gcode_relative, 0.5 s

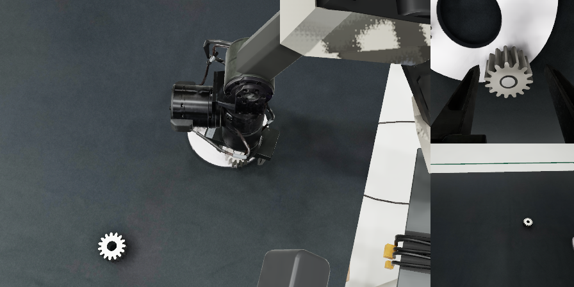R 297 53 28, -1 -1 -100, -100 7 1, 60. Camera 258 347 808, 10 -36 -93, -96 -27 0

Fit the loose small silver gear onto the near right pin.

G91 G1 X19.2 Y21.6 Z21.9 A-1.6 B0.3 C11.5 S69.5
